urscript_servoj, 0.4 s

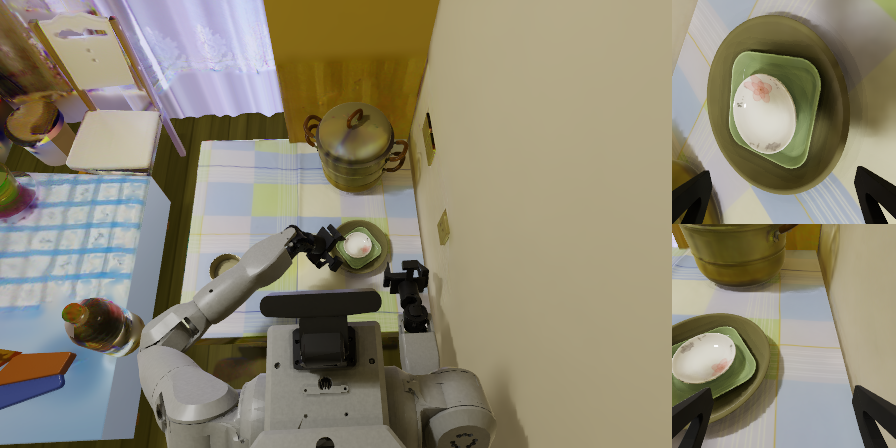R joints 32 -3 -2 127 -3 -27 0, 435 -240 160, 92 0 -38, 0 -100 0, 89. L joints 31 35 -57 -101 -34 -4 56, 520 -29 120, 17 -57 -80, -56 62 -56, 89. Camera -21 -21 1377, 45 -1 -89, -5 -100 -1
servoj([0.5586, -0.0468, -0.0296, 2.2083, -0.0566, -0.4715, -0.0030]) # right
rq_move(3) # right
servoj([0.5474, 0.6182, -0.9900, -1.7567, -0.5856, -0.0773, 0.9830]) # left
rq_move(3) # left

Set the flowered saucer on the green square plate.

halt
